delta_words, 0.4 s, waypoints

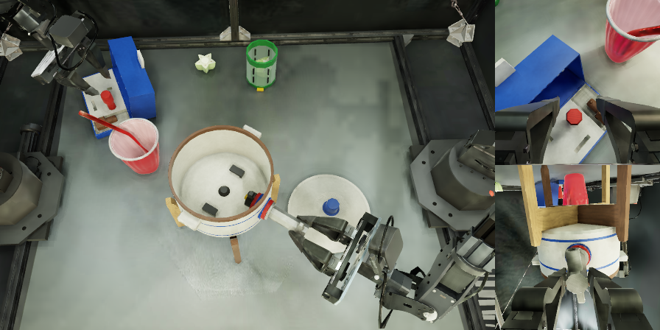R 81 618 192, -84 -3 54, -53 -6 -84, 22. L -314 662 523, 58 78 -24, -39 1 -92, 39. Camera 778, 0 90 44, 100 0 0

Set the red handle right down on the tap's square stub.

R right 0 close 22 L left 6 down 20 away 10 tipnear 1 ccw 2 tipright 1 open 1
